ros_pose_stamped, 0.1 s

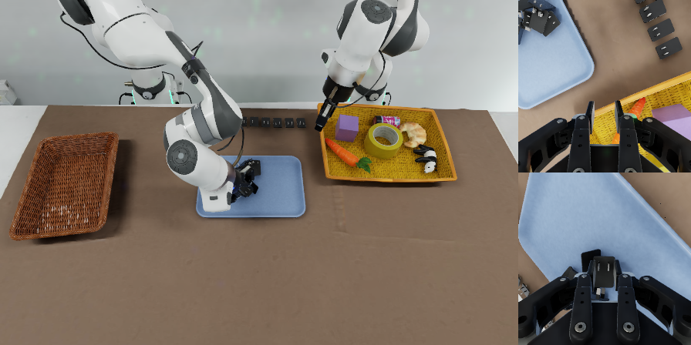R 492 -54 28, -33 38 -87, 57 -66 -50, 26. L 347 163 154, 2 -17 -98, -89 45 -10, 28. Camera 1033 -45 868, -58 3 -81, 2 100 2
right_pose: {position: {x: 0.4921, y: -0.0543, z: 0.0280}, orientation: {x: -0.905, y: -0.337, z: 0.092, w: 0.242}}
right_gripper: {position: 0.0263}
left_pose: {position: {x: 0.3468, y: 0.1630, z: 0.1538}, orientation: {x: 0.518, y: -0.851, z: 0.079, w: 0.037}}
left_gripper: {position: 0.0282}

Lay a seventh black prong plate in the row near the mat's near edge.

right_pose: {position: {x: 0.4918, y: -0.0545, z: 0.0279}, orientation: {x: -0.905, y: -0.337, z: 0.092, w: 0.241}}
right_gripper: {position: 0.0240}
left_gripper: {position: 0.0274}
